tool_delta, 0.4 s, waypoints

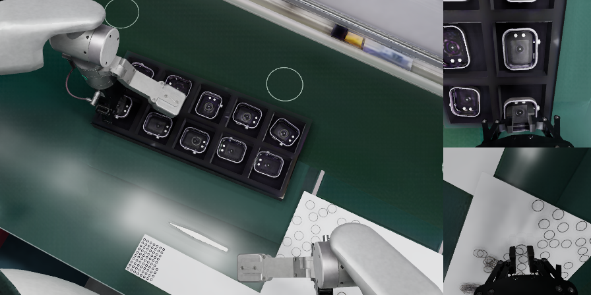R 166 906 40, 1 100 0, -5 0 100, 16. L -200 904 353, 0 100 0, -35 0 -94, 20. Camera 953, 0 96 28, 100 0 0

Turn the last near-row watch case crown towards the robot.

R500500500500500500496 L501501500500500500506
